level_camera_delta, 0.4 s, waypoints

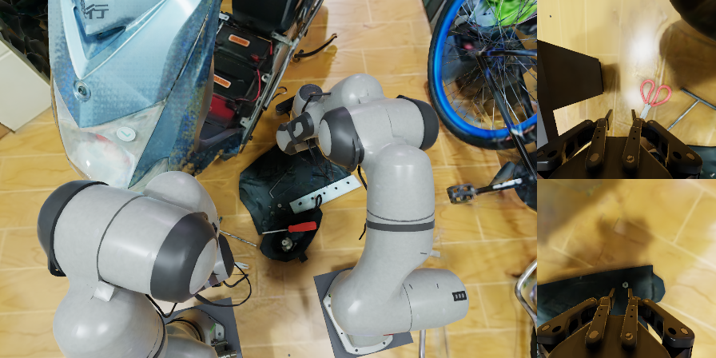R 112 1157 552, -3 100 7, 87 -1 50, 30. L -156 1080 30, 5 95 -32, -14 33 93, 40. Camera 1212, 0 95 31, 100 0 0

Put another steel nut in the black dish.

R502507512500499501501 L500500500500500500501
